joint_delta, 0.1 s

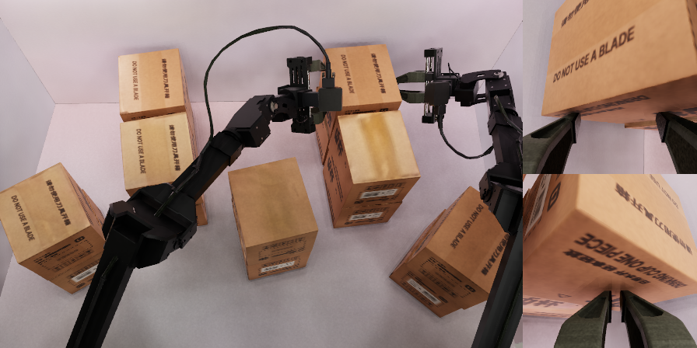R joints -17 51 -34 -114 -74 26, 614 -278 188, 36 82 -45, 72 7 69, 6. L joints -32 52 -39 146 -23 -85, 597 -128 200, 58 -63 -52, -71 -8 -70, 69. Camera 11 1 985, 44 0 -90, 0 -100 0

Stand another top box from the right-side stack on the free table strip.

R527493508504498500499 L476509491504499491500
